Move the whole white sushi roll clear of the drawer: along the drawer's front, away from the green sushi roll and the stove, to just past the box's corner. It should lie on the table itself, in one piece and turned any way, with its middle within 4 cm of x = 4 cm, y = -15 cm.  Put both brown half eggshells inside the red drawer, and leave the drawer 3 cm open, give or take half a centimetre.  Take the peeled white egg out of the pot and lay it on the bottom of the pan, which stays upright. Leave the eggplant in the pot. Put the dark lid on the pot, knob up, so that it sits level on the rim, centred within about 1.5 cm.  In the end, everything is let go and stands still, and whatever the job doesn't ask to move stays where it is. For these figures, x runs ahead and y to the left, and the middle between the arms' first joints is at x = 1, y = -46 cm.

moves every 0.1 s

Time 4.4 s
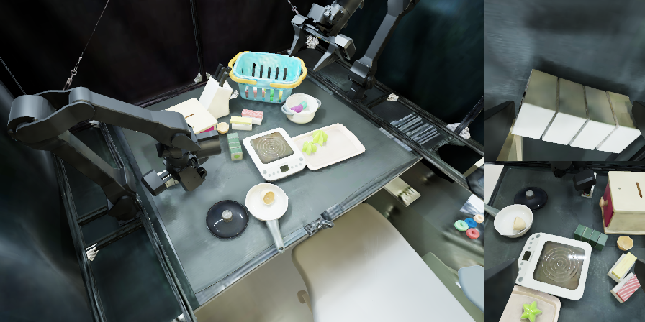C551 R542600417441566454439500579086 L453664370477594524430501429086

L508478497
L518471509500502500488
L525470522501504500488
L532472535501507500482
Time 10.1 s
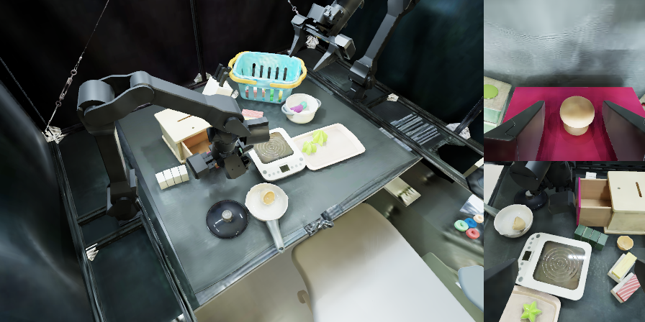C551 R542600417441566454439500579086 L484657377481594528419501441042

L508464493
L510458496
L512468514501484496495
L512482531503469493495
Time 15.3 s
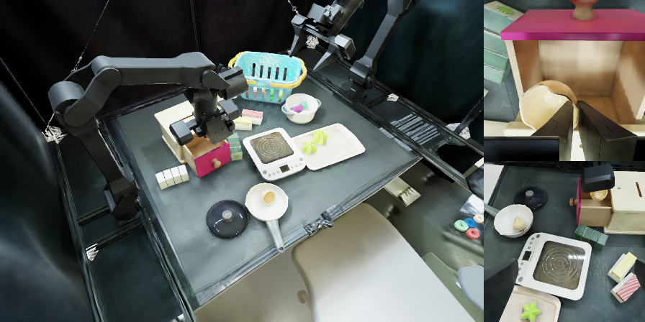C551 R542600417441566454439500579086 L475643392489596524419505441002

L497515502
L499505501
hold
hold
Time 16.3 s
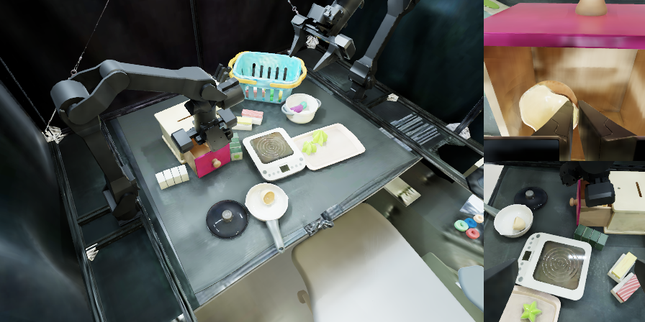C551 R542600417441566454439500579086 L474653394489597524420506441002

L497521505
L498517504
L499513504
L498513503
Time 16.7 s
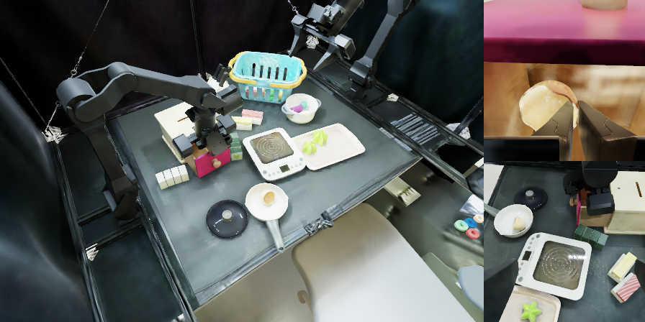C551 R542600417441566454439500579086 L473660396489597524420506441002

L498508502
L500503500
L500500499500500500514
L500500499500500500514
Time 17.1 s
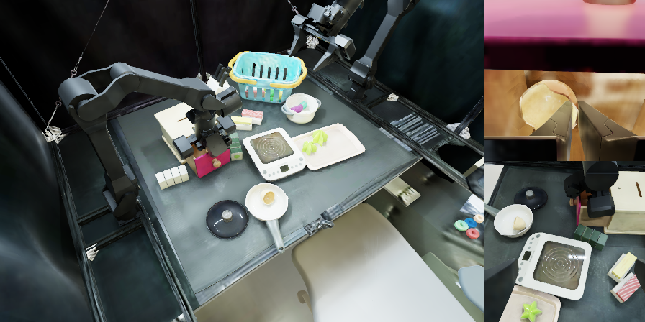C551 R542600417441566454439500579086 L473661396489597524420506441011

L499500499500499500512
hold
hold
hold
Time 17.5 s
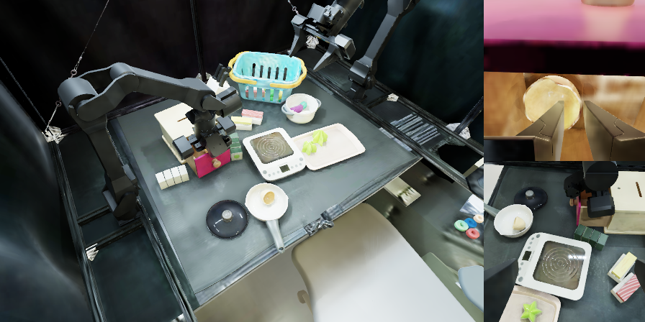C551 R542600417441566454439500579086 L473661396489597524420506440014

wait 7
L502489498
L503478495
L506461489
L508452484
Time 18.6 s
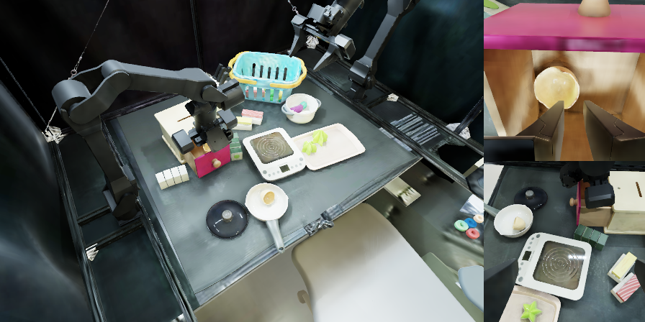C551 R542600417441566454439500579086 L475650393489597524420506441014

L524461474498500498509
L536477465495500497509
L546490460493500496512
L548497460492500497507
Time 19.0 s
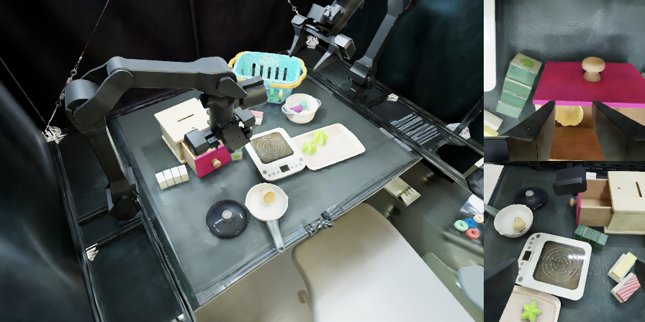C551 R542600417441566454439500579086 L490641379493598517420505440029

L549502459492499497513
L549504458492499497507
L547509459493500496512
L545512460493500496507
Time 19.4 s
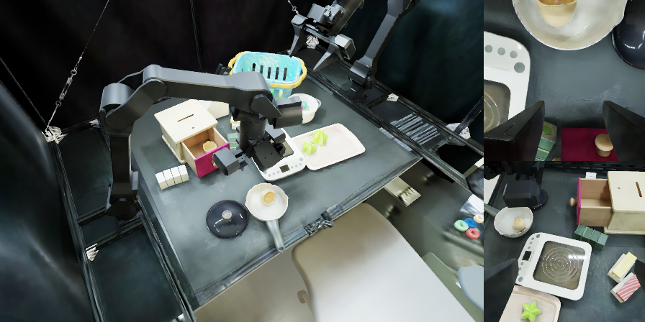C551 R542600417441566454439500579086 L509644363497600508421502439045

L537514466494499497510
L531512472494499498500
L521509481496500499505
L515506487497500499500
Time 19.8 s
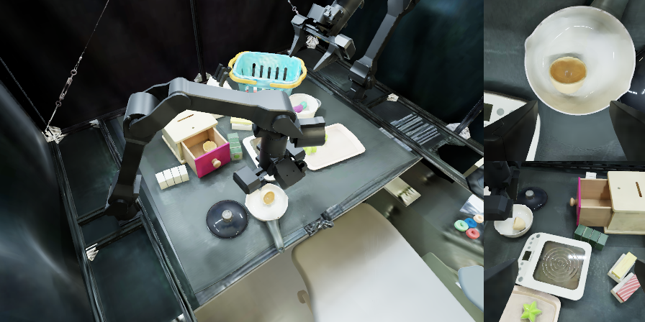C551 R542600417441566454439500579086 L520649353499600501421500439053

L507503494
L502501498
hold
hold
L501511500
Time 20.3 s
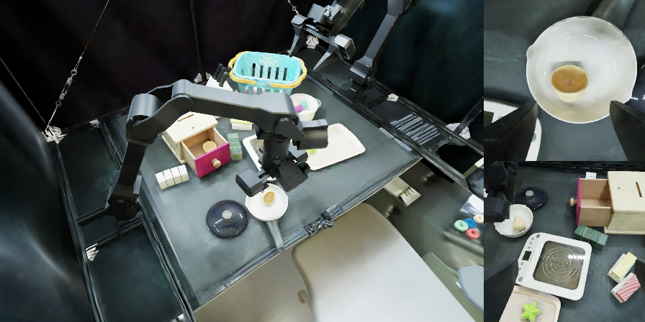C551 R542600417441566454439500579086 L521650352500600500421500438053

L501521501500498500500
L501526501
L501526501500497500500
L500522500
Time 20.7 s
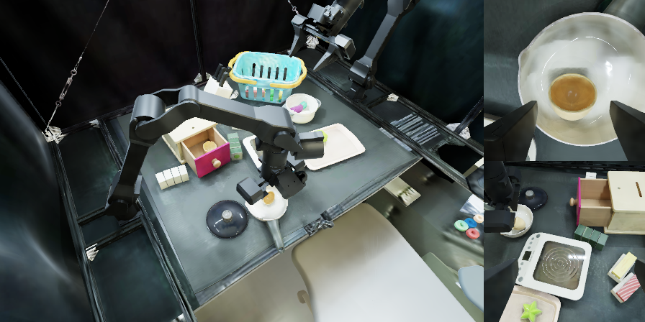C551 R542600417441566454439500579086 L521660353500600500423500436053

L500519500
L500515500
L500514500
L500508500
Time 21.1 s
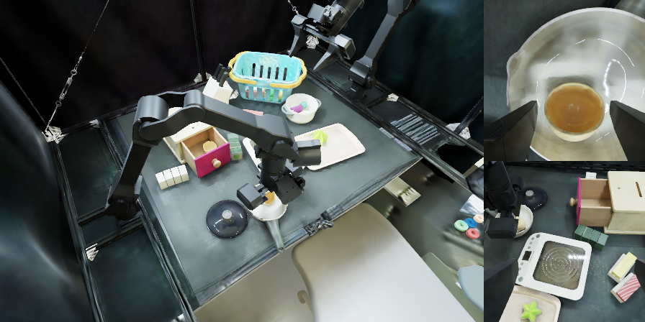C551 R542600417441566454439500579086 L521665353500600500423500436053

L500503500
L500500500500500500480
L500500500500500500480
L500500500500500500492
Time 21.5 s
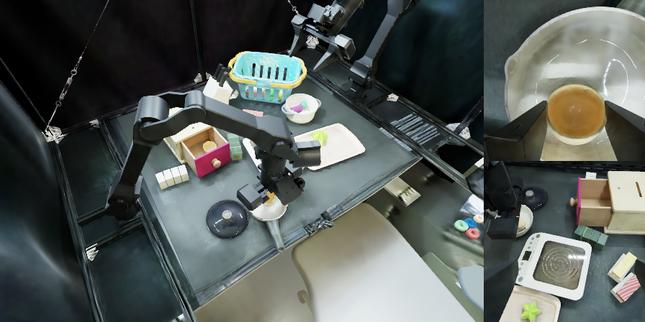C551 R542600417441566454439500579086 L521666353500600500423500436036

hold
hold
hold
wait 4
L499488501
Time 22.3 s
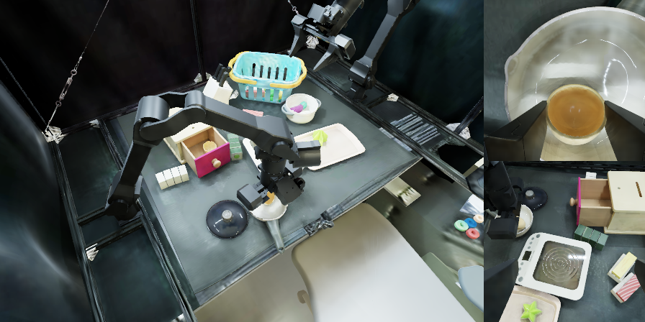C551 R542600417441566454439500579086 L521665353500600500423500436037

L499477501
L496460506501501500500
L491451511502502501500
L476455523502502501500
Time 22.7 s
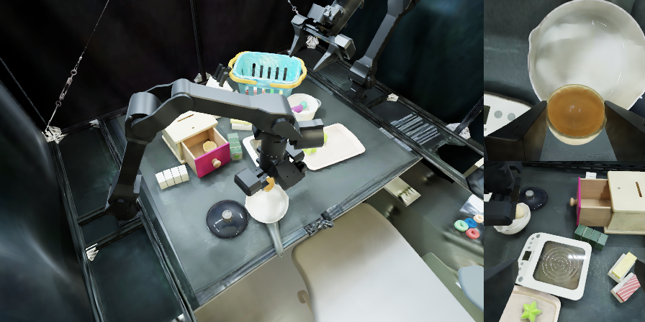C551 R542600417441566454439500579086 L518649356499600501423500437037

L464465530502502502500
L454481536503502502500
L448489537503502502500
L446494537502502502500
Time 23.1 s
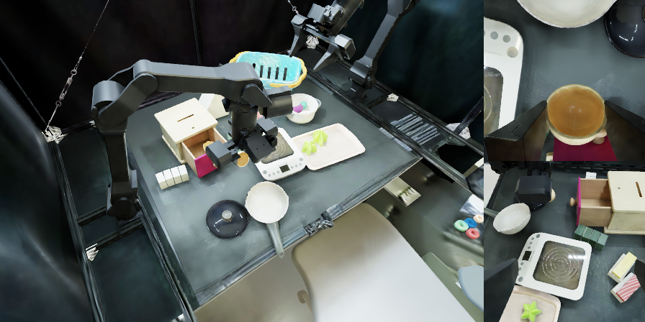C551 R542600417441566454439500579086 L499641370497600504421500439037

L447493538502502502500
L448496536502502502500
L450499536502502502500
L464517526
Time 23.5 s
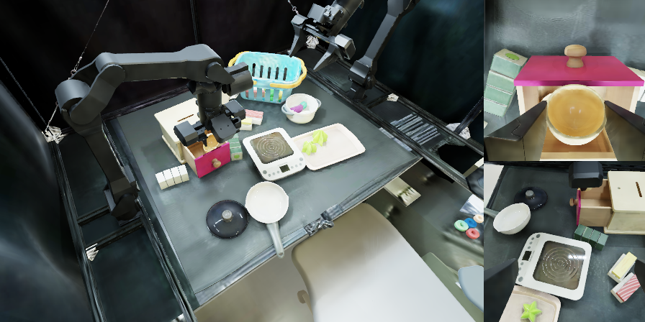C551 R542600417441566454439500579086 L479640384495600507420500441037

L479533517
L492539507
L497535504
L499527501
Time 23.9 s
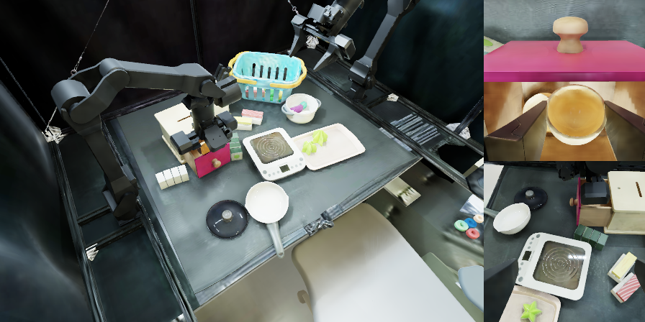C551 R542600417441566454439500579086 L475654388495600507419500441037

L499521501501500500507
L500516502
L500515501
L500508501
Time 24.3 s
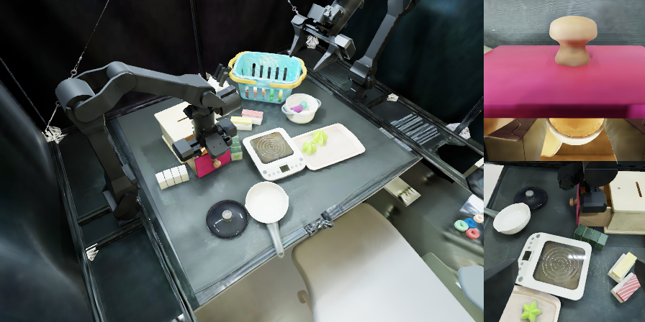C551 R542600417441566454439500579086 L475660388495600508419501441037

L500502501
L500500500500500500514
L500500500500500500511
L499501500499500500505
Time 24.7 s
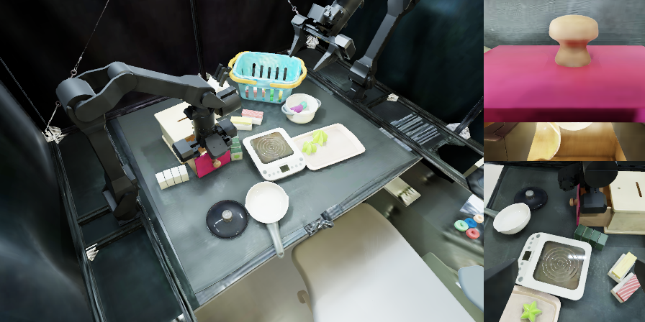C551 R542600417441566454439500579086 L475660388495600508420500441047

hold
hold
hold
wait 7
L501487499
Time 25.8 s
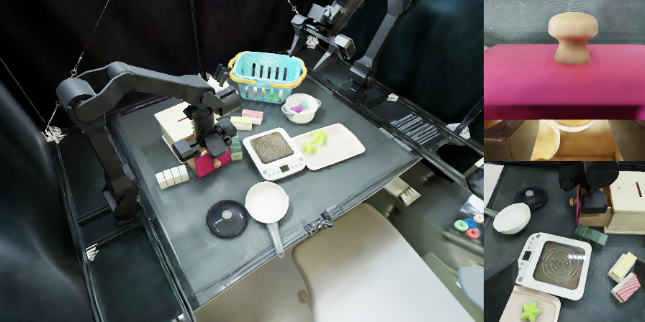C551 R542600417441566454439500579086 L475660388495600507420500441047

L502474498
L503459495
L504452494
L514466482509500505500
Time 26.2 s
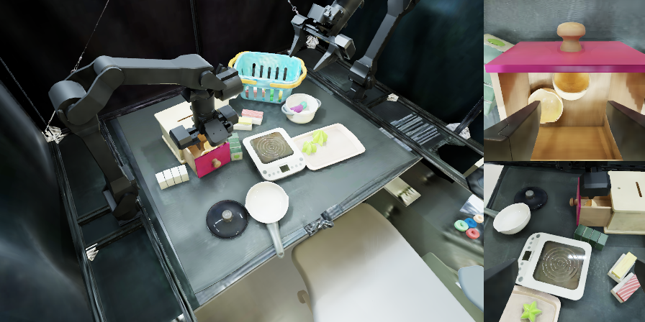C551 R542600417441566454439500579086 L477645386494599509419500441047

L522483471517499511500
L521504474517499511500
L515516482512499508500
L502523498506500505500
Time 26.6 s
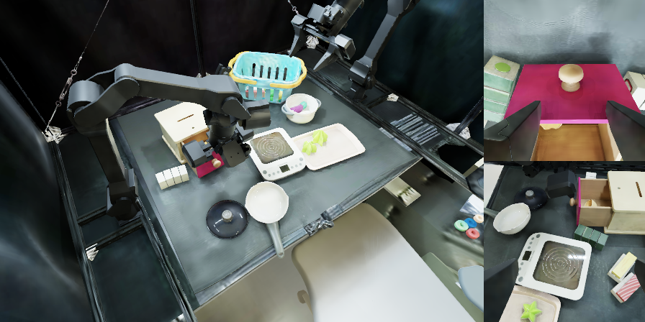C551 R542600417441566454439500579086 L484647376481594527419501441047

L494523509
L486514521
L483504525
L483499526
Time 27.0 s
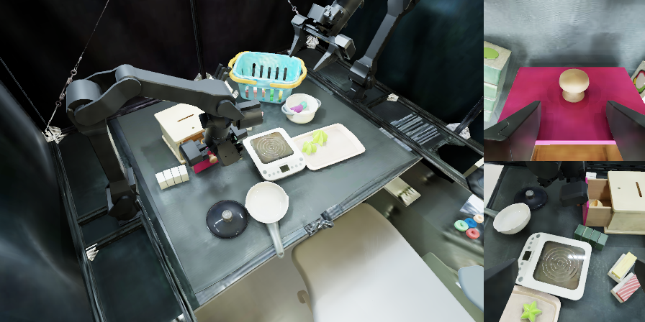C551 R542600417441566454439500579086 L479651384480594528419501441047

L484499524
L488500517
L492500512
L496500506
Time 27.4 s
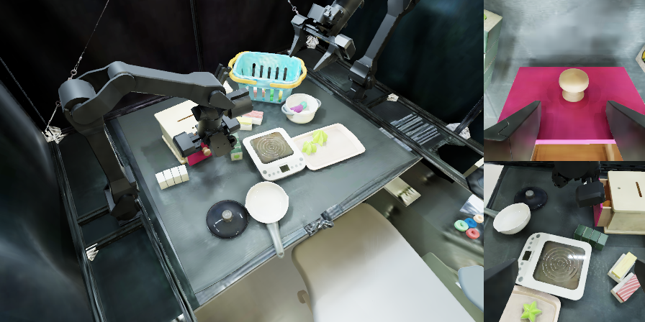C551 R542600417441566454439500579086 L474651391480594528419501441047

L498500502
hold
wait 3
R504512505505490499500 L503500489496495493500
R508523510510481498500 L505501477492491486500
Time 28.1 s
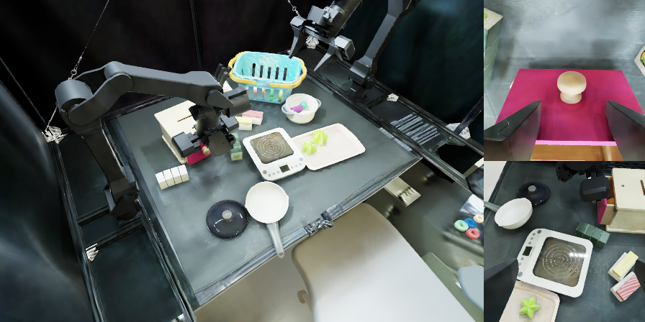C551 R543603419446569452433498574086 L474651388485596525422503438047

R512536516515471497493 L508503464487486478500
R515541519517466496493 L509503458485483474500
R516545521518463495493 L511503455484481472500
R516544521518463495500 L511503454483481472500
